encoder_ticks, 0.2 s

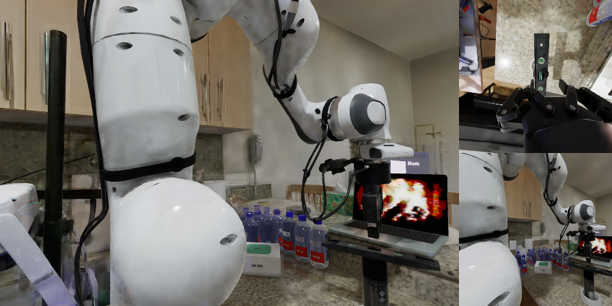R joints -10 -5 5 -131 0 127 74, 505 -47 230, 1 0 -100, 98 21 1, 66. Camera -100 -254 406, 62 78 4, 78 -62 -3
1933,1990,2103,557,2050,3494,2884,66

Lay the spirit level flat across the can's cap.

1932,1937,2100,614,2056,3376,2879,67
